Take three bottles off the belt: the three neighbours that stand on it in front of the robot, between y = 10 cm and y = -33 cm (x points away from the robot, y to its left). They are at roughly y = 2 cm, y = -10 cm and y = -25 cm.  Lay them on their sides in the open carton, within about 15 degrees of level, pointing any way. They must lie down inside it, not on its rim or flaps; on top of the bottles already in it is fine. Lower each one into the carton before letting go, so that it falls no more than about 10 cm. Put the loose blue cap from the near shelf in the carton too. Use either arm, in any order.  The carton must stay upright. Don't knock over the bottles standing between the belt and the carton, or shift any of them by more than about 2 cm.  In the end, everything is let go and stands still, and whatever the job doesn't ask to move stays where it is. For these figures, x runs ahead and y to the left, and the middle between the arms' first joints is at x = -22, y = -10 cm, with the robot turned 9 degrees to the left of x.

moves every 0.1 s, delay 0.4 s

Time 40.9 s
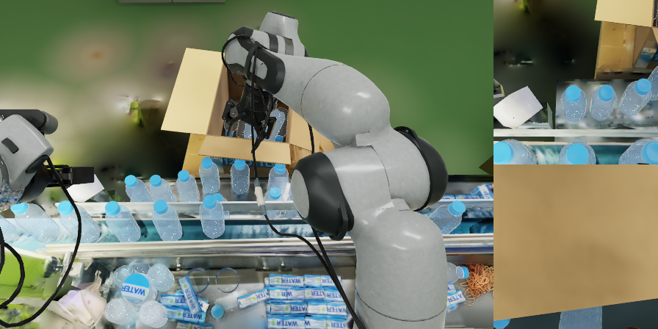C561 R495711381471584454590507456080e544611304 L417641324499587549600500501089e432603173

R484473451483503505500
R487478463487504504500
R487477462487504504500
R486476459486504505500
R486475457485504505500
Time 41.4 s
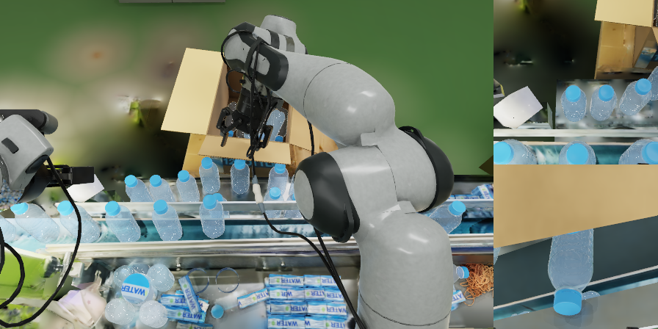C561 R491705369469575442590504457080e544609303 L417641324499587549600500501089e432603173

R486476459486504505500
R488477463487504504500
R489479467489505504500
R490480471490505503500
R492484479493505502500
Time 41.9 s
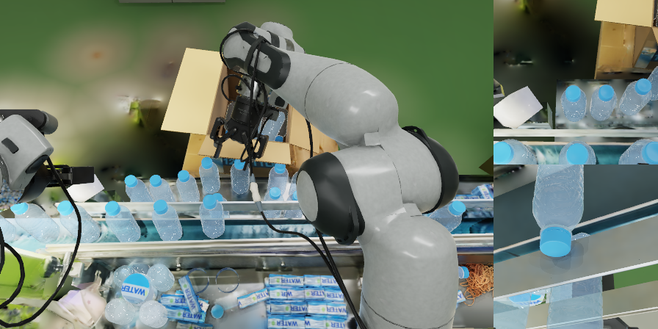C561 R487699356467564430590500457080e545607301 L417641324499587549600500501089e432603173

R492485481493504502500
R492485483494504502500
R492485483494504503500
R492485484494505503500
R492485484494505502500
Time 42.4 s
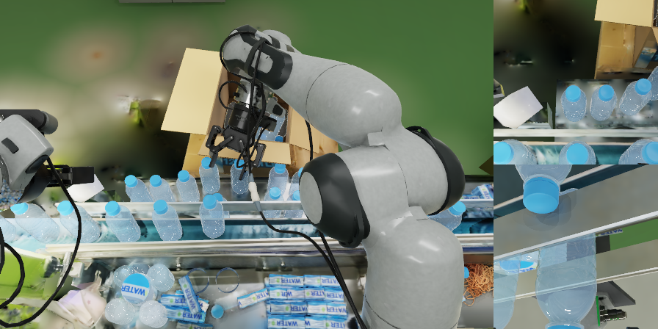C561 R486696349466557426590498457080e545605300 L417641324499587549600500501089e432603173

R493485484494505502500
R493486485494504502500
R493487488495504502500
R494489490496504502500
R494489492497505502500
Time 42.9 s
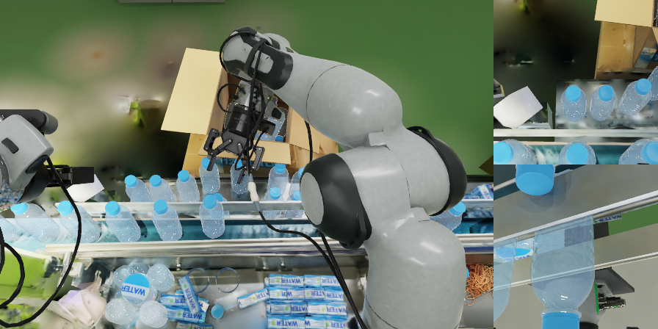C561 R485694346465554423590497457080e545605300 L417641324499587549600500501089e432603173

R494489493497505501500
R494489493497505501500
R494489493497504501500
R496491494498503501500
R498494496
R499497498
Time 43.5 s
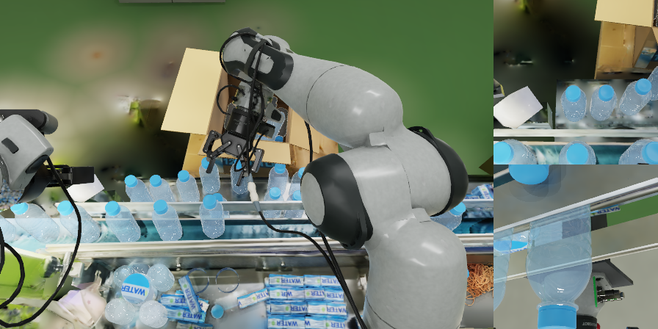C561 R484693344463552423590497456080e546604299 L417641324499587549600500501089e432603173

hold
hold
R499502501
R499502502
R499502502
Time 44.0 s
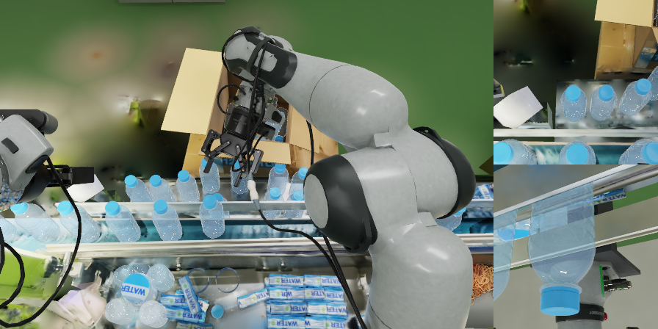C561 R483691343461550423589497454080e546602298 L417641324499587549600500501089e432603173

R499502502
R499502502
R499502502
R499502502
R495514495
R490527487
R491526487
R489532481
R488535479
R490529483
R491530482
